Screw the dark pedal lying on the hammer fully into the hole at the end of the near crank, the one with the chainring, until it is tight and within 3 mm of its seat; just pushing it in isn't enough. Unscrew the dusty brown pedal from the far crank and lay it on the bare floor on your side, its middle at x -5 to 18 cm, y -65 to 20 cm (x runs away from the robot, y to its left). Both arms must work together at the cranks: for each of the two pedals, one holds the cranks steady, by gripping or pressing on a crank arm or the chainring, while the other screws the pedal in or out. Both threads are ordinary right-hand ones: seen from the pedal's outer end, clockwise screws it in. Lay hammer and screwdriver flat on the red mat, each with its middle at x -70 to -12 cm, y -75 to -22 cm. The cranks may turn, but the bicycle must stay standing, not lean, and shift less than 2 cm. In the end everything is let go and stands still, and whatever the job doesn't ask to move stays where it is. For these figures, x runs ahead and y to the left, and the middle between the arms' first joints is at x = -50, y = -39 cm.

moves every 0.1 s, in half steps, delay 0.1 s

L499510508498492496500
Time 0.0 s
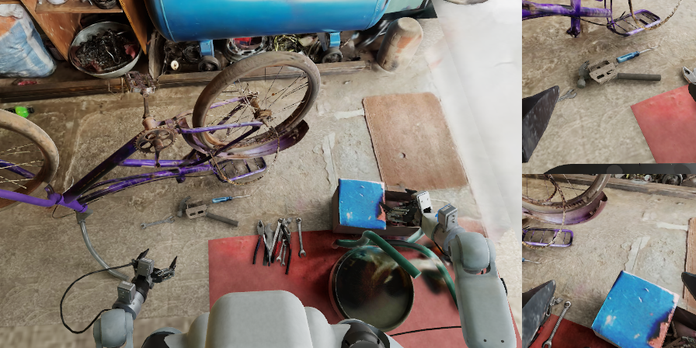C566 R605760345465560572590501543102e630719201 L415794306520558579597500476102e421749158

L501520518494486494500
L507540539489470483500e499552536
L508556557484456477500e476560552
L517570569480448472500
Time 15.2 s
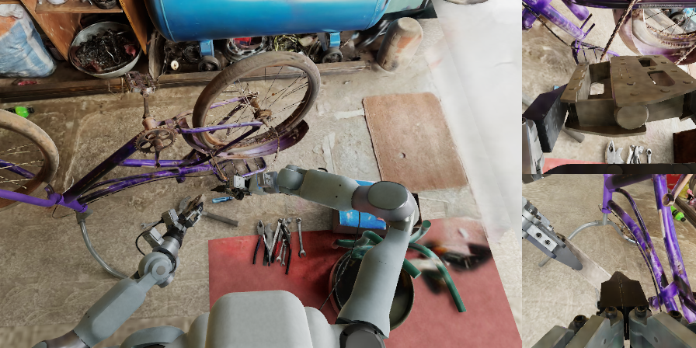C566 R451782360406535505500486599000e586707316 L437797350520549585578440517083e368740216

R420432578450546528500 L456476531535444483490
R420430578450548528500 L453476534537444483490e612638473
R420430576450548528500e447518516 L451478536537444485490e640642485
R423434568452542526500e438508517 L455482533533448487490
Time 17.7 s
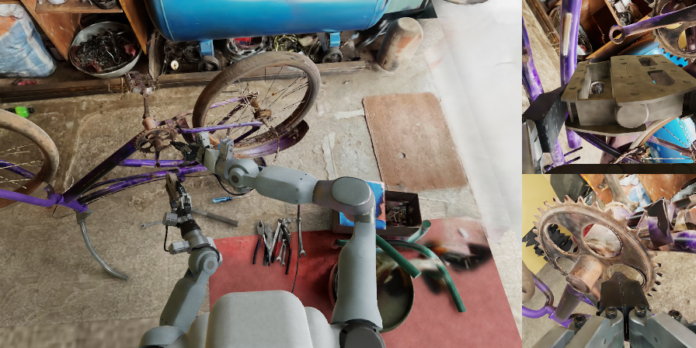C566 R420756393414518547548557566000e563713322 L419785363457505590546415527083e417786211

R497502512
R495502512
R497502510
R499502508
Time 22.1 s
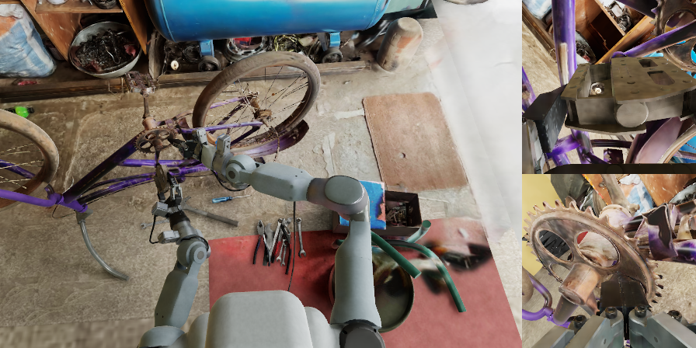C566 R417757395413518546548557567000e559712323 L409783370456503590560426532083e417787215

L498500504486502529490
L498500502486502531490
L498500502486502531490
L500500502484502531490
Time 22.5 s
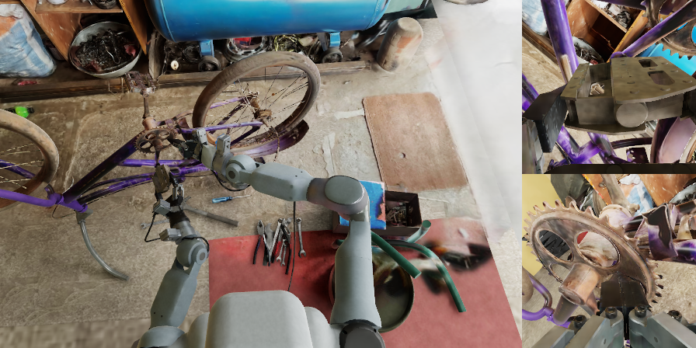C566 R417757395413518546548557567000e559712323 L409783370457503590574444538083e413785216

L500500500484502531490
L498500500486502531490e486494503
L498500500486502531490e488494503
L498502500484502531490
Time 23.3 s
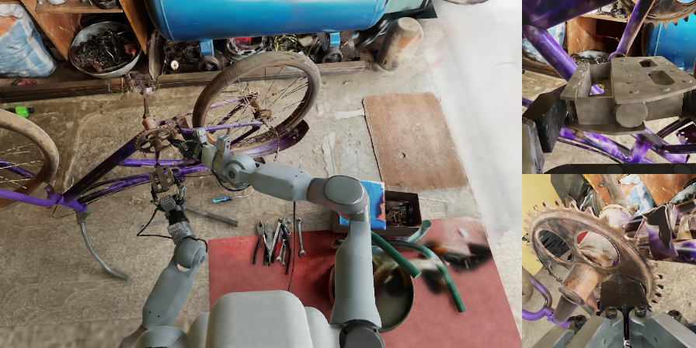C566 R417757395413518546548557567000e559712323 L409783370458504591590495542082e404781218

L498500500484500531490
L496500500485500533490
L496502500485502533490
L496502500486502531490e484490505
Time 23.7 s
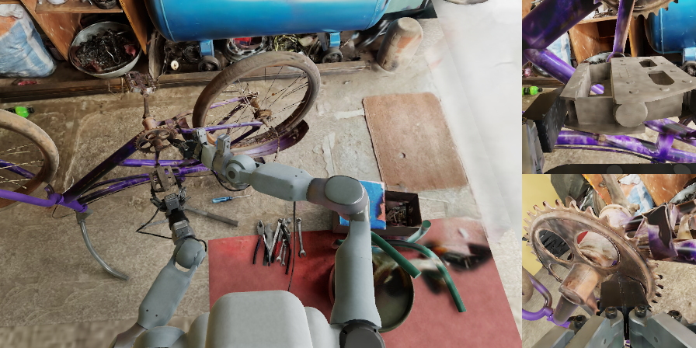C566 R417757395413518546548557567000e559712323 L409783370458504591590518541082e400779220

L496500500484502531490e486492505
L496500500488500523490
L496500500495500514490
L496500500495500510490
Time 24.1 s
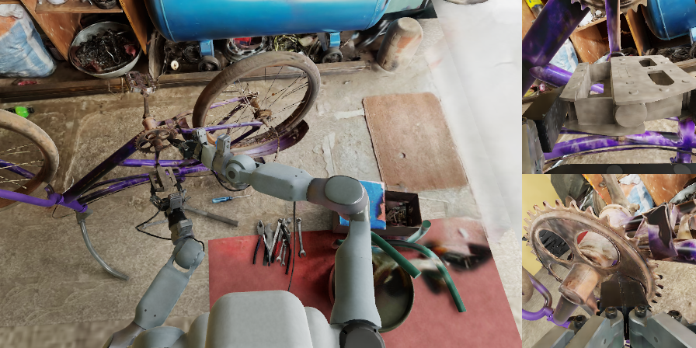C566 R417757395413518546548557567000e559712323 L408783370458505591585537537082e397777221

L496500500495500512490
L498498500495500512490
L500500500500500500490
L500500500500500500490
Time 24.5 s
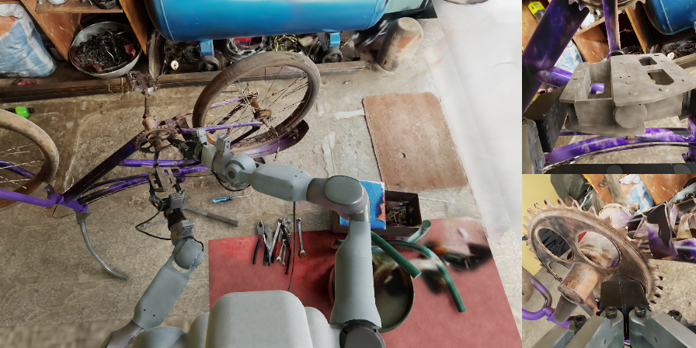C566 R417757395413518546548557567000e559712323 L408783369458504590582543537082e396776222

L500500498
hold
hold
L500502498500500500520
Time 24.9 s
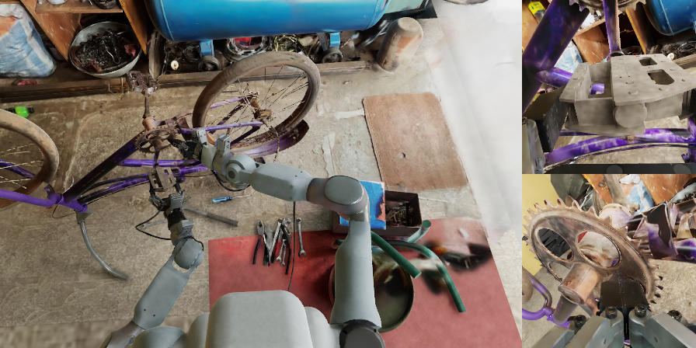C566 R417757395413518546548557567000e559712323 L408783369458504590582543537082e396777222

L500502498500500500520
L500502498500500500517
L500502498498500500506
hold
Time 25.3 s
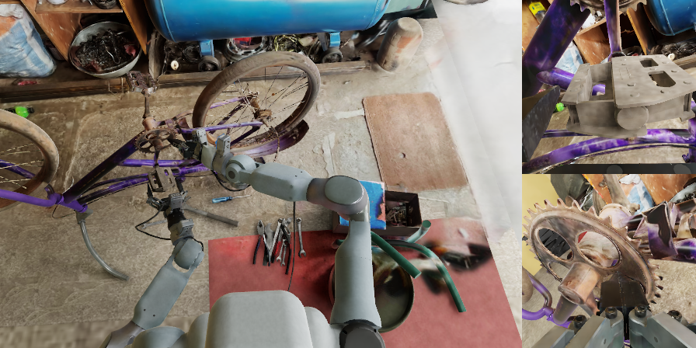C566 R417757395413518546548557567000e559712323 L407783369457504590582544537101e395776222

hold
hold
R500498502 L504486502
R500498502 L508470505
R500498502 L511426511504500496500
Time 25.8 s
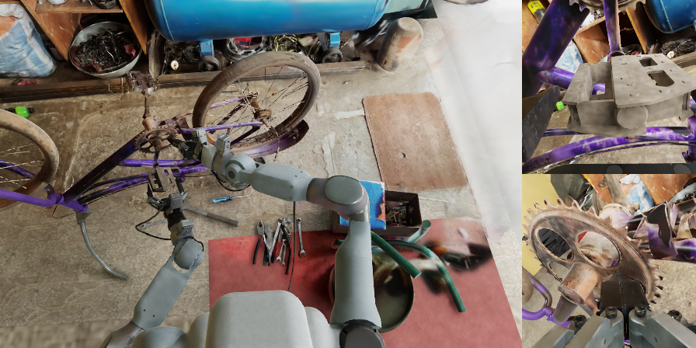C566 R417757395413518546548557567000e559712323 L408781369457505590582544536101e396777223

R500498502 L513396515507500492500
R500498502 L507366519514498481500
R500498502 L499356518516498469500
R500498502 L491350517521498465500
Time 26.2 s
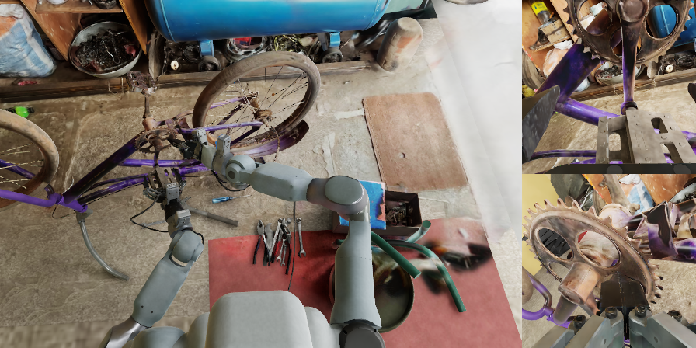C566 R417757395413518546548557567000e559712323 L409759372457506590587531539101e399779229

R500498502 L487348517523496464500
R500498502 L486356531523496458500
R500498502 L482358547526496452500e555510621
R500498502 L481382565528496452475e548494628
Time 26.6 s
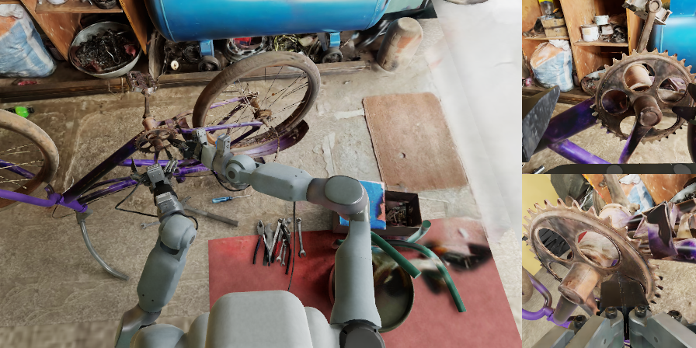C566 R417757395413518546548557567000e559712323 L407732379457506590590496543101e409783245

R500498502 L482404579528494454475
R500498502 L489446565517496465481
R500498502 L492468546510498477495e500476556
R500498502 L494488522505498488500e478480524
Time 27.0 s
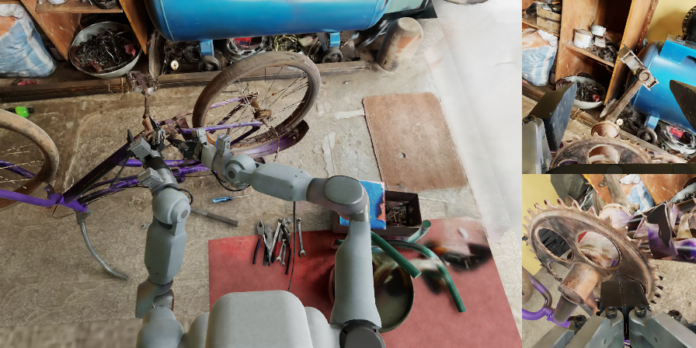C566 R417757395413518546548557567000e559712323 L405719391456505590584467543077e417781263

R500498502 L497494508
R500498502 L504502502
R500498502
R500498502
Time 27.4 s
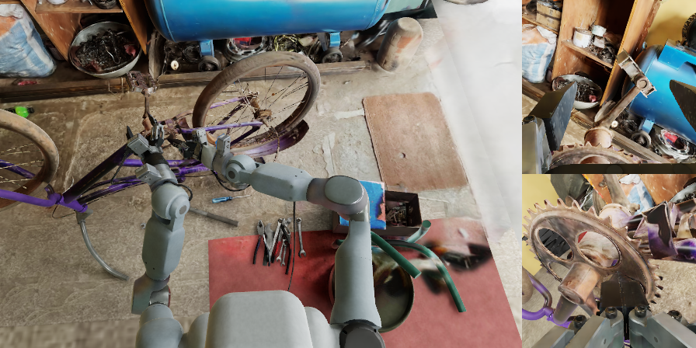C566 R417757395413518546548557567000e559712323 L405718392456505590584466543077e415780265

R500498502
R500498502
R500498502
R500498502 L497500510500502494474
R500498502 L495502518503502486474
R500498502 L487504537507504466481e502486528
R500498502 L482508555508506452495e507482541
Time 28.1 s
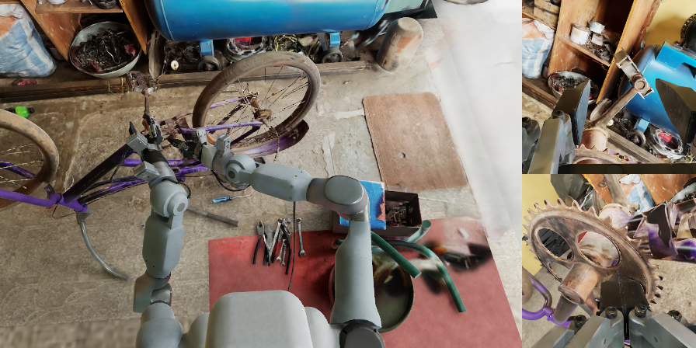C566 R417757395413518546548557567000e559712323 L405719395458507591581458541053e417779267

R500498502 L469504568510502443500
R500498502 L472508576513504435500
R500498502 L470510578510504443500e520474550
R500498502 L464512575508504454500e499468544
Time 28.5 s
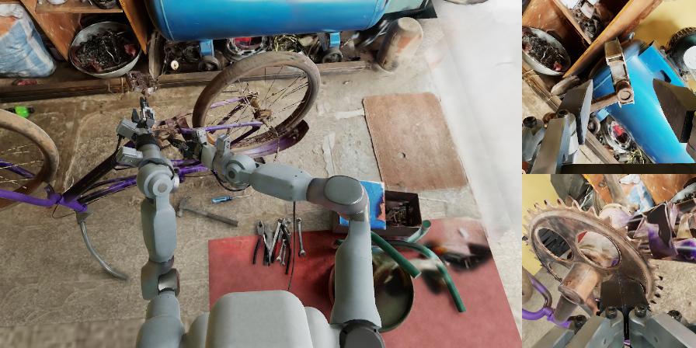C566 R417757395413518546548557567000e559712323 L401720409467516593558426533051e423776277

R500498502 L469512568504502472500
R500498502 L475514562501500484500
R500498502 L481514561501500492500e482472525
R500498502 L481514559e474470522
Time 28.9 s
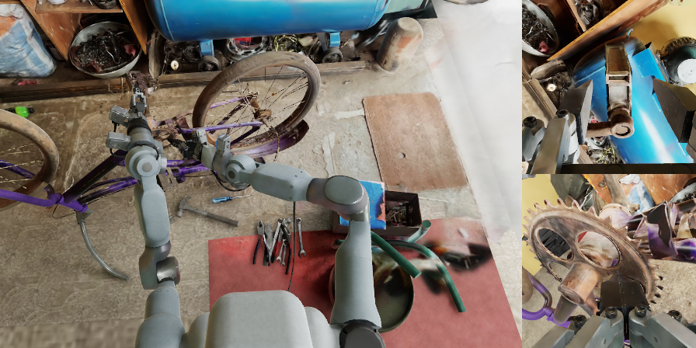C566 R417757395413518546548557567000e559712323 L396722423472518594544415529051e423770285

R500498502 L484514547
R500498502 L491512537
R500498502 L494506520500500500460
R500498502 L498502506500500500460
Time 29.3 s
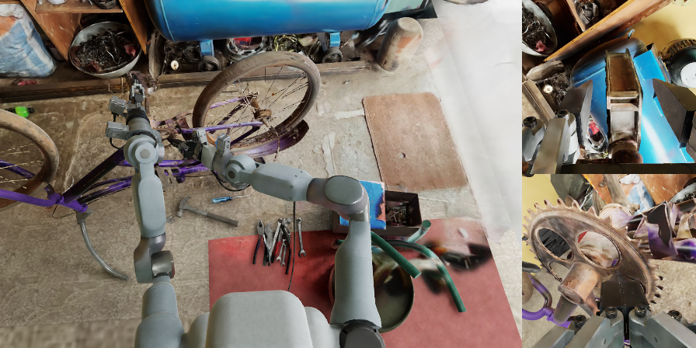C566 R417757395413518546548557567000e559712323 L393725432472519594544415530040e420766288

R500498502 L500498500500500500460
R500498502 L500498500500500500477
R500498502 L500498500500500500477
R500498502 L500498500502500500477
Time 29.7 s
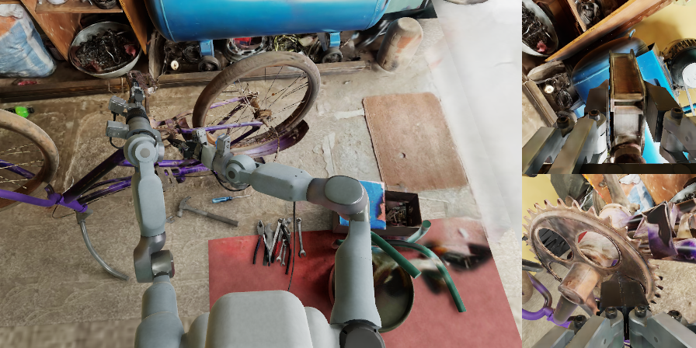C566 R417757395413518546548557567000e559712323 L393725432472519594544415530024e420765288

R500498502
R500498502
R500498502
R500498502
R500498502
R500498502
R500498502
R500498502
R500498502 L500498500496500506490
R500498502 L500496500493500512490
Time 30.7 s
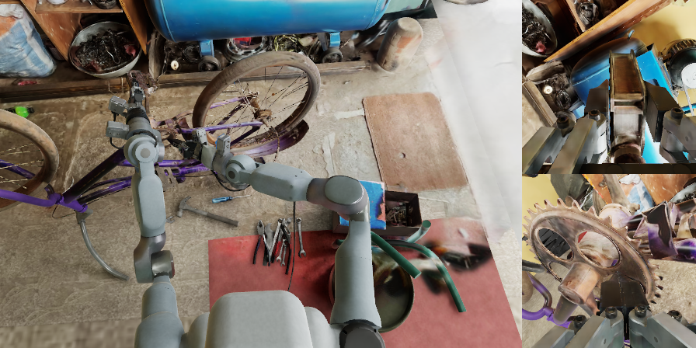C566 R417757395413518546548557567000e559712323 L393725432472518594544415530024e419765288

R500498502 L504492502486502527490
R500498502 L504490504481502539490
R500498502 L506488504476502548490
R500498502 L508488505474502554490
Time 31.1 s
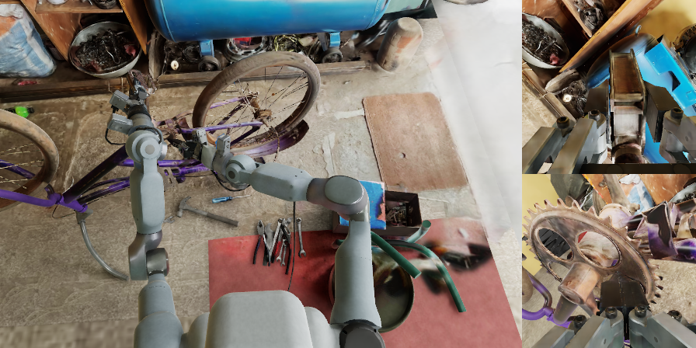C566 R417757395413518546548557567000e559712323 L394723432468522592562431538024e415761290

R500498502 L510488505474502554490
R500498502 L510490507474502554490
R500498502 L510492507474502554490e457446515
R500498502 L510492507474502554490e455440515
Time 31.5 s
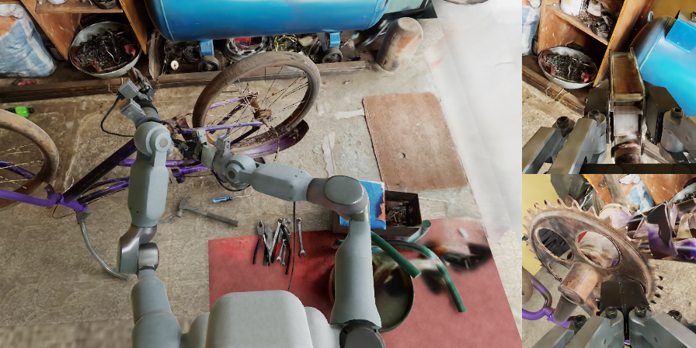C566 R417757395413518546548557567000e559712323 L396721433460525588584473546024e408752293

R500498502 L510494507472502556490
R500498502 L509496509472502556490
R500498502 L507496509476500552490
R500498502 L507496509478500548490e455412513
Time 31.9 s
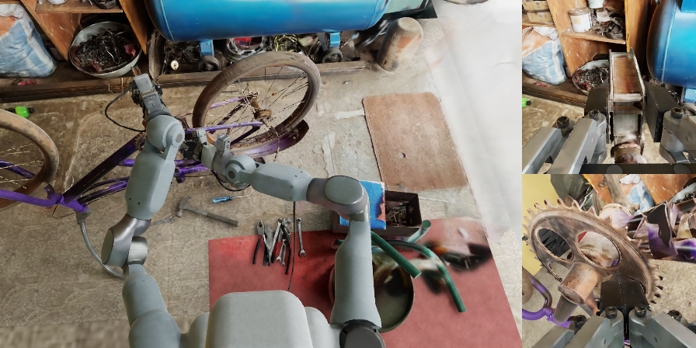C566 R417757395413518546548557567000e559712323 L398721434453525584588511546024e402742296

R500498502 L506498506481500543490e451402510
R500498502 L502496506483502537490
R500498502 L500496504488500525490
R500498502 L496496502493498515490
